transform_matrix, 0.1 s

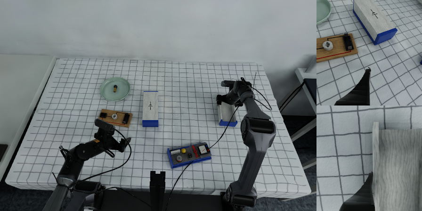R 481 -335 50, 24 0 -97, -4 -100 -1, 82. L 209 193 163, 61 -44 -66, -44 -88 19, 83. Camera -133 21 928, 55 2 -83, 5 -100 1
right matrix: 0.971 -0.041 0.236 0.481 -0.041 -0.999 -0.005 -0.335 0.236 -0.005 -0.972 0.050; gripper: 0.082
left matrix: 0.662 -0.438 0.609 0.209 -0.175 -0.880 -0.442 0.193 0.729 0.186 -0.658 0.163; gripper: 0.083

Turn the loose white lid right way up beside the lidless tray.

right matrix: 0.946 -0.023 0.323 0.485 -0.018 -1.000 -0.017 -0.326 0.323 0.010 -0.946 0.105; gripper: 0.070
left matrix: 0.749 -0.347 0.565 0.200 -0.070 -0.889 -0.453 0.176 0.659 0.299 -0.690 0.156; gripper: 0.100
